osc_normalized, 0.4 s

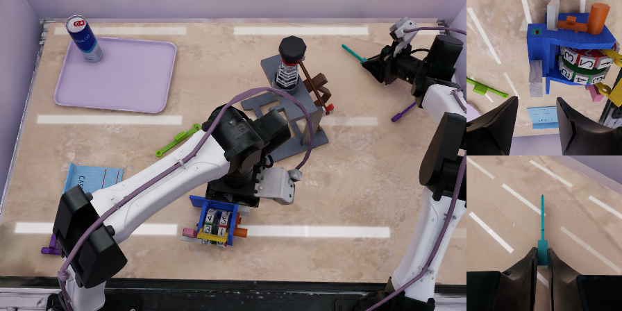R 615 -332 36, 70 64 -32, 66 -75 -3, 11. L 242 37 137, 0 0 -100, -99 15 0, 43. Camera 1 -10 907, 37 3 -93, 2 -100 -2

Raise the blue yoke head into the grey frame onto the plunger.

[0.010, -0.003, 0.011, 0.000, -0.007, 0.000, 1.00, 0.000, 0.000, 0.000, 0.000, 0.000, 0.000, 0.01]
